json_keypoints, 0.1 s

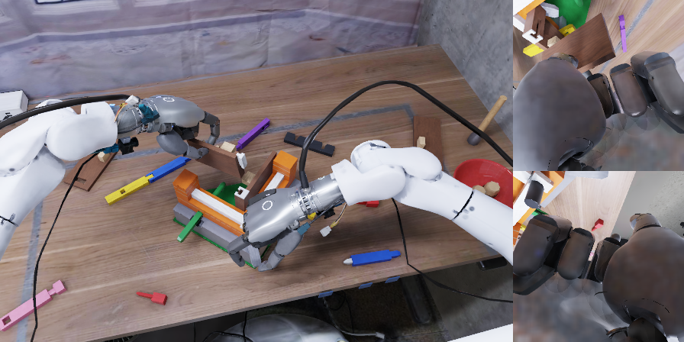R 326 33 153, -26 31 -91, -46 -87 -16, 24, tips -31 -141 247, -30 -175 249, -8 -135 151, 11 -139 143, 32 -146 135. L 555 72 234, -14 -37 -92, 82 -57 10, 8, tips -18 158 235, -18 172 236, 0 141 147, 18 144 139, 35 150 128. Camera 48 86 883, 55 -12 -83, -21 -98 0
{"right": {"points": [358.0, -4.1, 262.3, 336.5, 52.6, 156.4, 316.0, 13.9, 149.2], "thumb": [-30.5, -140.6, 246.8], "index": [-29.8, -175.4, 249.2], "middle": [-8.2, -134.8, 151.3], "ring": [11.0, -138.5, 142.9], "little": [32.3, -146.0, 135.2]}, "left": {"points": [572.3, 116.5, 344.0, 566.9, 64.4, 235.1, 544.1, 80.3, 232.2], "thumb": [-18.2, 158.2, 235.1], "index": [-18.0, 172.3, 235.7], "middle": [0.2, 141.2, 146.5], "ring": [17.9, 144.5, 138.6], "little": [35.4, 150.0, 128.3]}}

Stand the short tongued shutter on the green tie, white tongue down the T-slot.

{"right": {"points": [358.0, -4.1, 262.3, 336.6, 52.8, 156.5, 315.9, 13.7, 149.2], "middle": [-8.3, -134.9, 151.3]}, "left": {"points": [569.8, 111.3, 332.5, 561.9, 70.5, 219.5, 545.9, 82.4, 218.0], "thumb": [-18.5, 157.4, 235.6], "index": [-18.2, 173.0, 236.0], "ring": [17.9, 144.5, 138.5]}}
